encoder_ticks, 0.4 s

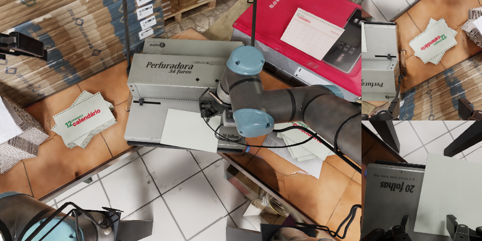R joints 99 -86 126 -131 -84 4, 401 -78 87, 0 10 -99, -9 99 10, 61. L joints 72 -126 112 -102 -81 -17, 372 371 421, 45 3 -89, -3 100 2, 87. Camera 76 -3 768, 42 7 -91, 7 -100 -4
3176,1071,3484,557,1089,2099,61,2870,616,3326,888,1127,1860,87

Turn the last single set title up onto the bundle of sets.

3176,1080,3491,542,1093,2094,61,2870,616,3326,888,1127,1860,87
